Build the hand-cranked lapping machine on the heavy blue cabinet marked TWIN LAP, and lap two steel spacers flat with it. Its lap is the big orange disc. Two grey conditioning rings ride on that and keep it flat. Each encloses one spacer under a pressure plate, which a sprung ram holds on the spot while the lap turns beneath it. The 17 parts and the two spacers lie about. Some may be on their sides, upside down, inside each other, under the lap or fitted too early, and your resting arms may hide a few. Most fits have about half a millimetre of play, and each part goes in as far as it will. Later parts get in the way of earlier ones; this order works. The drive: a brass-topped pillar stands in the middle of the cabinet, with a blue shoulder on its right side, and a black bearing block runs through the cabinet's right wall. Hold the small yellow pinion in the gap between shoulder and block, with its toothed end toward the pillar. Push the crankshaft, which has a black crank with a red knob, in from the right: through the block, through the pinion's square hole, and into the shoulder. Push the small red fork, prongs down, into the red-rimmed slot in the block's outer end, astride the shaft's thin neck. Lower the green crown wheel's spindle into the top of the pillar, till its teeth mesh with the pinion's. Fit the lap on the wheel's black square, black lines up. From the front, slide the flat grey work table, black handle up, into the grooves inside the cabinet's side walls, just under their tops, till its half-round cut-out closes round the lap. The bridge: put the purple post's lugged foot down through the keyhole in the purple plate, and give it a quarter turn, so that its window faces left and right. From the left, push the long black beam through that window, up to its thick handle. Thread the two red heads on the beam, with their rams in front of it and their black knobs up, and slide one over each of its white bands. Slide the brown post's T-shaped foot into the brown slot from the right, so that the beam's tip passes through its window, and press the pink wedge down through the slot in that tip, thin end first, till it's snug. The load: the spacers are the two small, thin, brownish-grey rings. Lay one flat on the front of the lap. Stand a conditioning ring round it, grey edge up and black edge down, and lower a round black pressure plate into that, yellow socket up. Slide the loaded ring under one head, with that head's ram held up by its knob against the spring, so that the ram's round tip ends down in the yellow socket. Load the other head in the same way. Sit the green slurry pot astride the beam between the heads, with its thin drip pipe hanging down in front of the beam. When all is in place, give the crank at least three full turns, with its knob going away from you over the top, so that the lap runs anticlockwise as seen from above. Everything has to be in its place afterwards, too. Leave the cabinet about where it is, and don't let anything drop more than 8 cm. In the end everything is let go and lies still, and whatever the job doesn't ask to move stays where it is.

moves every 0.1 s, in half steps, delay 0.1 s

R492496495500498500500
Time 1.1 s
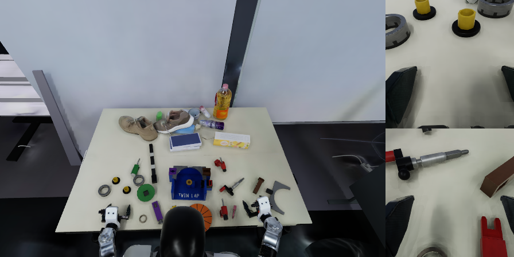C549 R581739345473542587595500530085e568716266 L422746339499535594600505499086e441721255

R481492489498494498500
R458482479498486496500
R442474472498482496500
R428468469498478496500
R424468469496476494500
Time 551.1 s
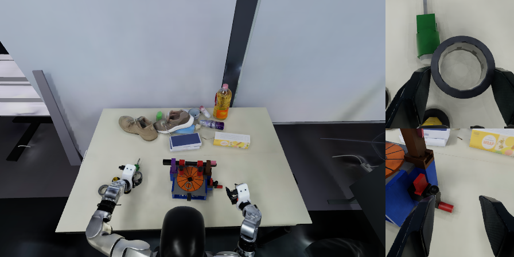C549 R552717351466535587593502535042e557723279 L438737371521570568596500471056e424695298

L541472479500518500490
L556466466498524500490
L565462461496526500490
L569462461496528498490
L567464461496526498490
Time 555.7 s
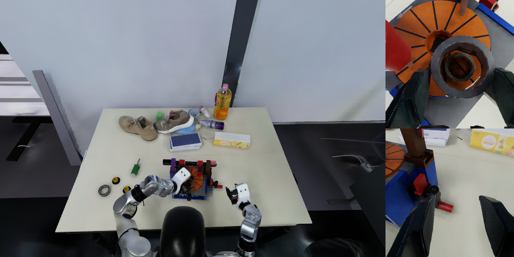C549 R552717351466535587593502535042e557723279 L503719354554571546565500424056e443694318

L508510503504500500490
L508512499
L506510498
L506510498
L506514498
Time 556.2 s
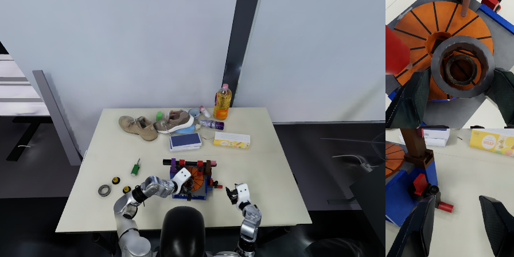C549 R552717351466535587593502535042e557723279 L503720354554570547565501424056e443695317

L506516498
L506516498
L508514495
L508512495e508518497
L508508495
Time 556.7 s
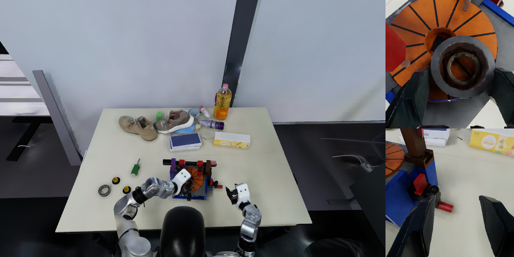C549 R552717351466535587593502535042e557723279 L503723354554570547565501424056e443696317

L504504500
hold
L504502498
L504502498
L504504498
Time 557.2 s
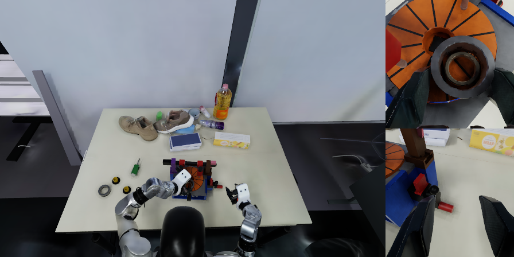C549 R552717351466535587593502535042e557723279 L504723354554570547565501424056e444698317

L504504496
L504504498
L504502498
L504502498
L504502498
L504502498
L504502498
L506502498500502500514
L504502498500502500512
L504502498500502500510
L504502498
L504502498
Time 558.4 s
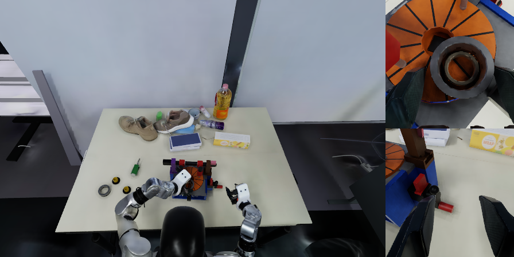C549 R552717351466535587593502535042e557723279 L504723354554570547565500424067e444698317

L504504498
L504504498
L504502498
L504504498
L504504498
L500498494
L495492490
L484478477
L476466468
L477466466
L484470467
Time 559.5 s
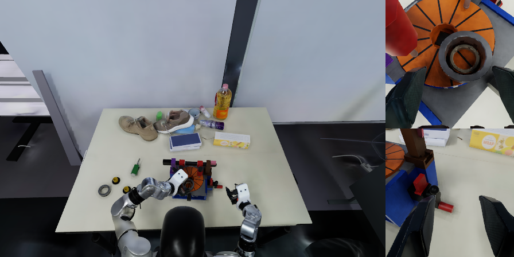C549 R552717351466535587593502535042e557723279 L499719352553570548566502425067e440695316

L486480477498502498500
L481488487498498498500
L460496495498492498500
L438500496496486498500e449476460
L425502495496484498500e442474448
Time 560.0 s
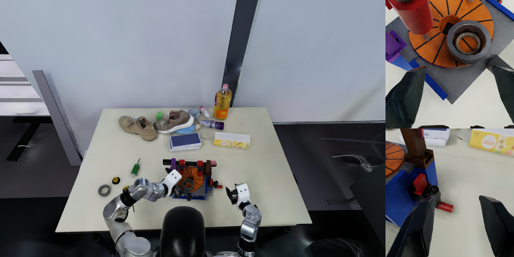C549 R552717351466535587593502536042e557723279 L492715350551570550569501427067e434692312

L429506495496484498500
L433512495496484496500
L426510503500482498492
L426512503500482498492
L422512508502480500495
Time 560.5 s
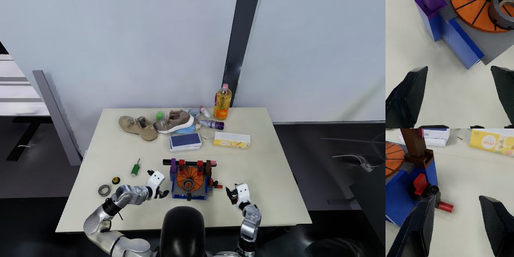C549 R552717351466535587593502536042e557723279 L474717349544572554579498439062e423688299

L446504508504486500500
L446506508504488498494
L438512506502486498494
L418522506498480500500
L443506510504484500500
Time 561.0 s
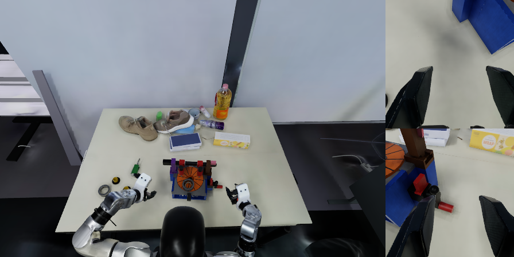C549 R552717351466535587593502536042e557723279 L460721348538572558585497448054e419687289

L441508512504484500494
L432516509502482500494
L414524508500478502500
L436514507500484502500
L438514508502486502500
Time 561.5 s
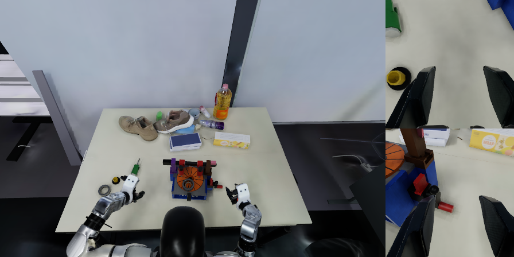C549 R552717351466535587593502536042e557723279 L446725349530573562591496459048e417687282

L432528505500484500500
L420536502498480502500
L438526502500484502500
L448524502500486502500
L454528499498488500500
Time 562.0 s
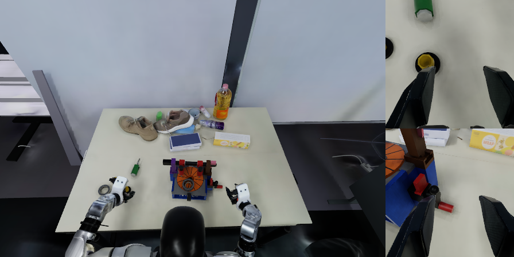C549 R552717351466535587593502536042e557723279 L434730350524572565595496469048e417689279

L454530497496488502500
L462530495496490502500
L467528492496492502500
L473524492496494500500
L475522494496494500500
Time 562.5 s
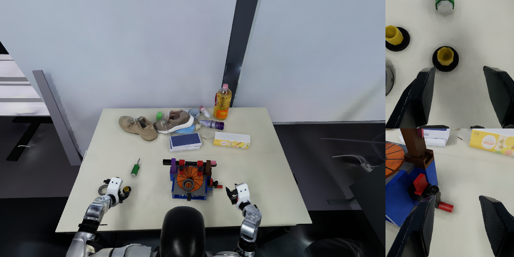C549 R552717351466535587593502536042e557723279 L427733351520572567597497475048e417690279

L477522492494494500500
L479522491496494502500
L479520493496496502500
L484518495
L485516493
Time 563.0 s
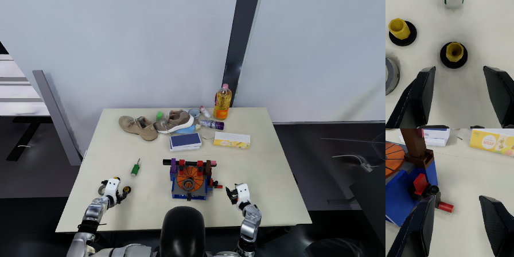C549 R552717351466535587593502536042e557723279 L424735351518572567597496477048e417691278

L491512493
L494510494
L494510494
L494510494
L494510494
L494508494
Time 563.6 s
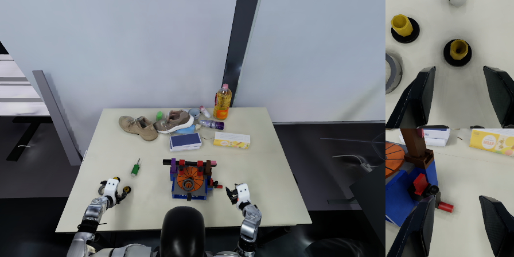C549 R552717351466535587593502536042e557723279 L423736351518573566597496478048e417692279

L494508494
L496508494
L494510494
L496508494
L496508494
L493510492
L496512496498500500500
L496516502500502502500
L497526510500508502500
L499534516502512504500
L497540520500512504500
L499546516498510506500
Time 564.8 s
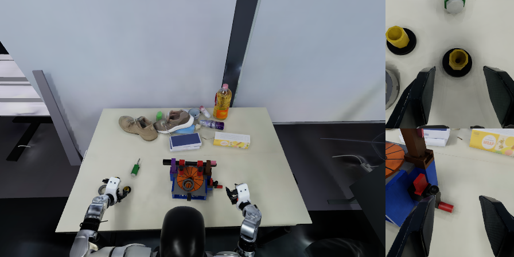C549 R552717351466535587593502535042e557723279 L424738355522570568596497472048e418694281

L497544512496506504500
L498540506494502504500
L496532502494500502500
L498524500
L496520496
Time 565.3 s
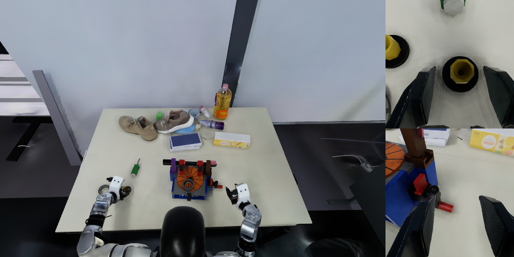C549 R552717351466535587593502535042e557723279 L425743359524570568595499468048e420698286

L498514494
L496512494496500502460
L498510494498500502460
L498510494498500502467
L498510494498500500480
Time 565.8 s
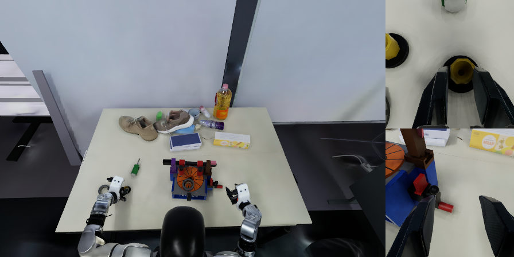C549 R552717351466535587593502535042e557723279 L425744359524570567595499468022e420698287

L500510494496500500480
L498510494496498500480
L498510494
L498510494
L498504494
